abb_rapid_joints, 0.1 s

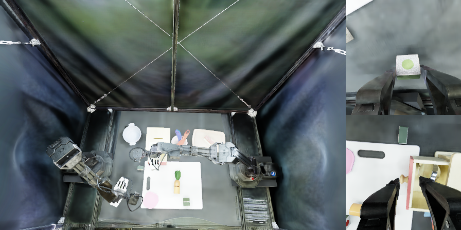R joints -5 37 -37 6 73 -11, 22 113 153, -8 28 -96, 99 11 -5, 26. L joints -43 -4 45 13 57 -31, -115 279 54, 25 -2 -97, -91 35 -24, 37. Camera -212 11 1236, 44 -1 -90, 2 -100 2
T_ROB_R: MoveAbsJ [-4.8,36.7,-36.8,5.9,73.4,-10.8], vmax, fine, tool0;
T_ROB_R: g_MoveTo 25.6;
T_ROB_L: MoveAbsJ [-42.7,-4.0,45.2,13.3,57.1,-30.7], vmax, fine, tool0;
T_ROB_L: g_MoveTo 37.0;

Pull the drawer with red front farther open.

T_ROB_R: MoveAbsJ [-4.1,34.5,-27.3,1.6,68.6,-4.8], vmax, fine, tool0;
T_ROB_R: g_MoveTo 26.0;
T_ROB_L: MoveAbsJ [-41.8,-5.0,45.6,12.5,56.2,-36.6], vmax, fine, tool0;
T_ROB_L: g_MoveTo 24.0;
